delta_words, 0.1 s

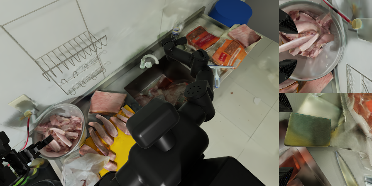R 290 973 871, 35 89 30, 21 24 -95, 105. L -455 730 115, -5 82 57, 86 -26 44, 56. Camera 1033, 0 89 46, 100 0 0

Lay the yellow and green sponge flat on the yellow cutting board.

R left 1 down 2 away 4 tipaway 1 tipleft 1 close 1 L right 0 open 1
